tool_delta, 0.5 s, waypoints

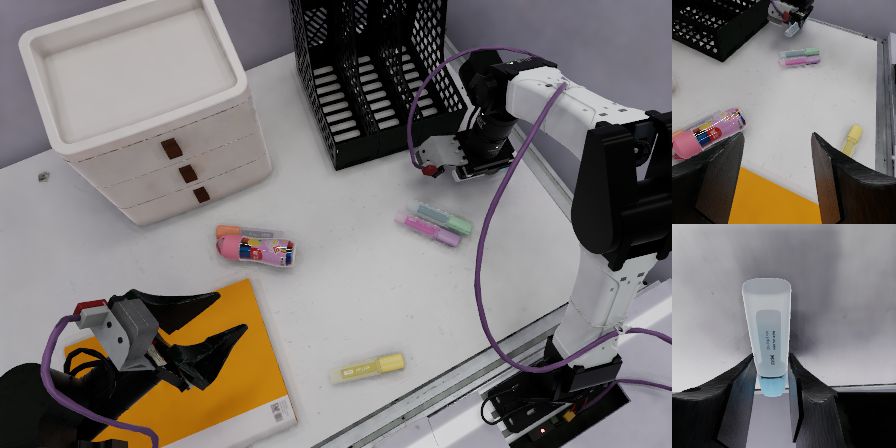R 284 746 413, 1 100 -3, -29 3 96, 24. L -137 548 101, 72 7 69, 69 -16 -70, 54. Camera 761, 0 93 37, 100 0 0

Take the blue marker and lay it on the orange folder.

R538477419469529515476 L520520525468505517500
